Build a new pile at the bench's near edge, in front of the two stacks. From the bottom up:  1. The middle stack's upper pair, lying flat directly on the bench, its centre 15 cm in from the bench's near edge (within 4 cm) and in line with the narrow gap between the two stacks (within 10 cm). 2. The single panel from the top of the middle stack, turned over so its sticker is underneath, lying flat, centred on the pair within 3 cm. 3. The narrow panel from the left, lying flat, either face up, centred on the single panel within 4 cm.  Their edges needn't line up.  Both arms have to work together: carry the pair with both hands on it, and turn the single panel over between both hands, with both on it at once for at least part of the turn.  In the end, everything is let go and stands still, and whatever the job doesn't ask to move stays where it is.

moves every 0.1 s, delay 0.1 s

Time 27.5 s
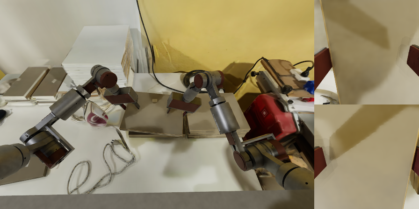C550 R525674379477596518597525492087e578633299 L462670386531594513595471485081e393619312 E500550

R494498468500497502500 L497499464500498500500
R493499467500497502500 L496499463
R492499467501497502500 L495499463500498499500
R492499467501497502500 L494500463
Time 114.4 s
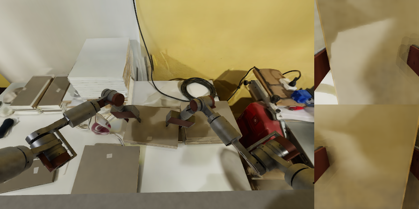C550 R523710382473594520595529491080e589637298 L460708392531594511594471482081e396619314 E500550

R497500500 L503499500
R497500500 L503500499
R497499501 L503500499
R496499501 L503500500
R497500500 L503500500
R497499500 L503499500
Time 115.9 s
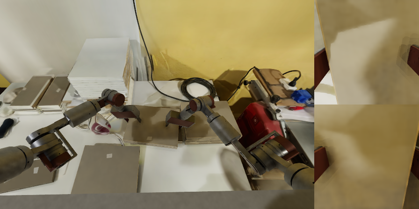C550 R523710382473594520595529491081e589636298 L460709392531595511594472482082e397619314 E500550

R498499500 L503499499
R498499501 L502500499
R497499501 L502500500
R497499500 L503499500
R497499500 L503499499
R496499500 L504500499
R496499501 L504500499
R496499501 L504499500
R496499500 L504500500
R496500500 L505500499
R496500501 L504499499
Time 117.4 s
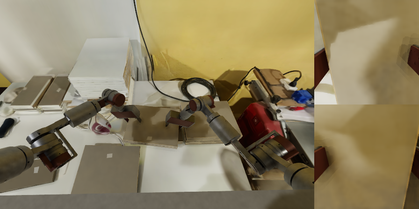C550 R523710382474594520595529491082e589636299 L460709392530595511594472482083e397619314 E500550

R496499500 L503500500
R496499500 L503500499
R496499500 L503499499
R496498501 L503499499
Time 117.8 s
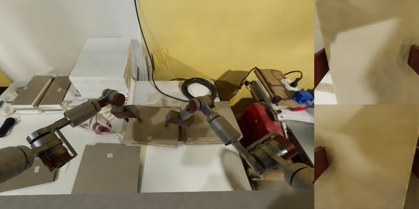C550 R523710382474594520595529491082e589636299 L460709392530595511594472482083e397619314 E500550

R496499500 L503500499
R496499500 L503500499
R496499500 L503499499
R496498501 L503499499
R496498501 L504500499
R496499500 L504500499
R496499500 L504499499
R495499500 L505499499
R495499500 L505500499
R495499500 L504500499
R495499501 L504499499
R495499501 L504499499
R495499500 L504500499
R495500500 L504500499
R495499501 L504499499
R500500500500500500500 L500500500 B500500500
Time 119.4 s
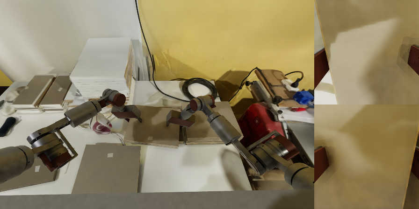C550 R524710382474595520596528491081e589636299 L461708392531594511594471482083e397619314 E500550

R500500500500500500500 L500500500 B500500500
hold
R502500500
hold
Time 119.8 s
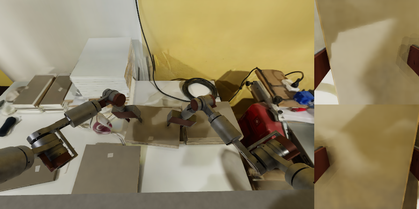C550 R525710383475595520596528491080e590636299 L462708391532594511594471482081e397619314 E500550

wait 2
R499500501 L500500500
R499500500 L499500500
R498500500 L498500501
R497499500 L497501501
R497499500500500501500 L496501501
R497499500 L495500501
R496499500 L495500501
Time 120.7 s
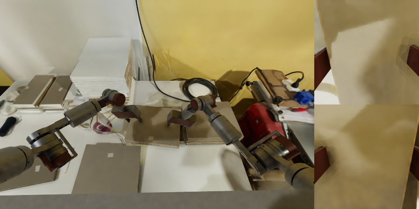C550 R529710382475595520596527491080e593636298 L465708391532594511594470481081e400619313 E500550

R496499500500500501500 L496500501
R496499500 L496500501
R496499500500500501500 L495501501
R497498500 L495501502
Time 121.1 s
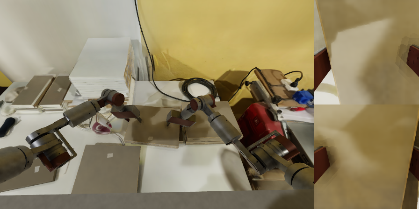C550 R524710382474595520596528491080e589636299 L461708392532594511593470481081e396619314 E500550

R496498500500500501500 L495501501
R498499500 L496500501
R501499499501500501500 L496500501
R504493498501500501514 L497494499
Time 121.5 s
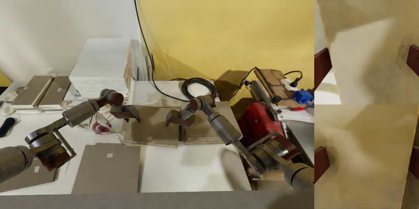C550 R524709382473594520595529491080e590636299 L459708392533594511593470481081e395619314 E500550

R506487497 L497487498
R504477494 L498477495
R502469493 L498470493501500500500
R500475487504495493500 L500474486505504504500
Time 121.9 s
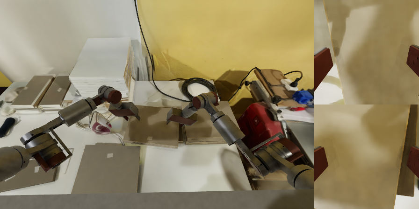C550 R524701380471594521595531492083e592637298 L459700391533594511593469481081e391620313 E500550

R498483481507490487500 L502480480508507507500
R497490476509487484500 L504486474510509509500e492519482
R497493474510485482500 L504489472511510511500e498524479
R496494473510484481500 L506490471512510511500
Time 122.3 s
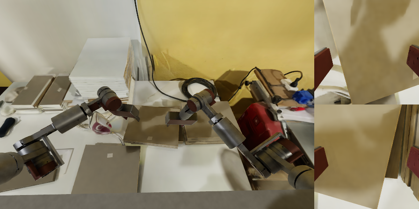C550 R524694372486595528599512508083e593639296 L460691382524595520593483468081e386624308 E500550

R495493474511484481500 L506489471512511510500
R495493474511484481500 L505489471512511510500e506523478
R496493474511484481500e491506491 L505488472512510511500e513527474
R495493475511485482500e490508488 L507490471511510510500
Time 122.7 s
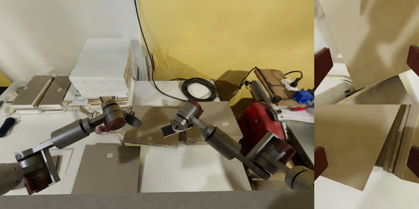C550 R523691361504590542593481531083e591640294 L463686370513593534588505452081e386632300 E500550

R494494474510485482500 L506490473512511511500
R493500480510485482500 L501494480514512512500e506519477
R492504486510486483500e487510482 L497499486516513513500e504522471
R492507489510486484500e486513476 L495503488516514514500
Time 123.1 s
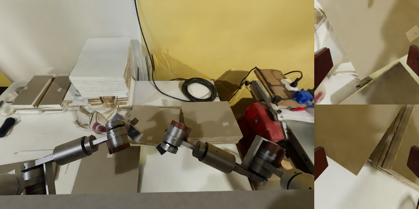C550 R521690352516580558575452545083e587642291 L465682361505586551575530441081e389640291 E500550

R491509489509487485500 L493503490516515515500
R491509490509487484500 L493504490516514514500e502528448
R490509490509487484500e490510478 L494505489516514514500e498524446
R491509491509487484500e491517461 L493505490516513514500
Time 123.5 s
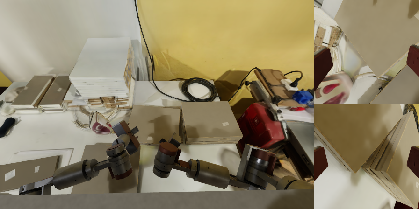C550 R518693348521566572551430549083e583646283 L463682357501572569551559438081e389649275 E500550

R492511490509487485500 L493504491516514514500
R495514496508488487500 L493504495517515515500e480508464
R497518500507490488500e498511466 L493505497517515514500e478504469
R499519503507491488500e497509469 L492505499516514514500
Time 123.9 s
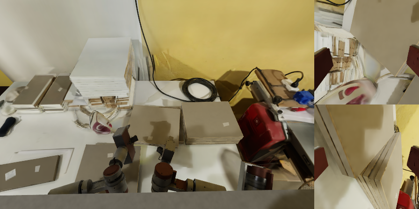C550 R515698346518551584526415546083e581651269 L461683355505553585524582448080e383653260 E500550

R499520503506491489500 L492505500516514515500
R500515503504493492500 L494504501513512512500e481498485
R500510502503495494500e498504483 L495503501510508509500e489501482
R499505501502497497500e497503486 L497502499505504504500
